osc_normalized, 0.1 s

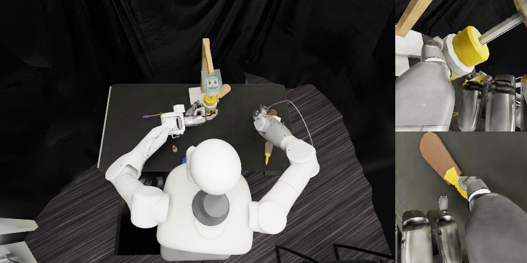R 597 -331 43, 36 -57 -74, -85 -53 0, 33, tips -43 -79 201, -39 -120 200, -17 -80 100, 3 -81 93, 21 -87 83. L 513 33 297, 93 -37 -1, -37 -93 1, 92, tips -49 53 200, -50 161 198, -13 80 100, 8 81 93, 26 87 83. Camera 1 43 1275, 35 2 -94, 9 -100 1

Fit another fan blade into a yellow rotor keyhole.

[-0.005, 0.002, -0.040, 0.000, 0.000, 0.000, 0.21, 0.000, 0.000, 0.000, 0.000, 0.000, 0.000, 0.000, 0.000, 0.000, 0.000, 0.000, 0.000, 0.000, 0.000, 0.000, 0.000, 0.000, 0.000, 0.000, 0.000, 0.000, -0.97, 0.000, 0.000, 0.000, 0.000, 0.000, 0.000, 0.000, 0.000, 0.000, 0.000, 0.000, 0.000, 0.000, 0.000, 0.000]
